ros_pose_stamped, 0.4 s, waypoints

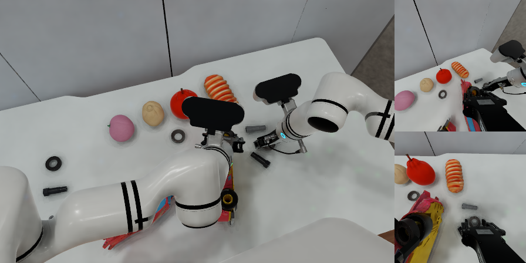R 394 -225 18, 26 0 -97, 1 -100 0, 51. L 394 -96 125, 53 -36 -77, -50 -86 6, 37. Camera 122 48 748, 43 -12 -89, -28 -96 0
right_pose: {position: {x: 0.3942, y: -0.2249, z: 0.0182}, orientation: {x: -0.992, y: -0.005, z: -0.129, w: 0.002}}
right_gripper: {position: 0.0508}
left_pose: {position: {x: 0.3936, y: -0.0960, z: 0.1251}, orientation: {x: 0.910, y: -0.234, z: 0.322, w: 0.114}}
left_gripper: {position: 0.0369}

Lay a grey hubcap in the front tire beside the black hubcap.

right_pose: {position: {x: 0.3941, y: -0.2251, z: 0.0180}, orientation: {x: -0.992, y: -0.005, z: -0.129, w: 0.002}}
right_gripper: {position: 0.0503}
left_pose: {position: {x: 0.3982, y: -0.0967, z: 0.1226}, orientation: {x: 0.937, y: -0.241, z: 0.238, w: 0.089}}
left_gripper: {position: 0.0000}
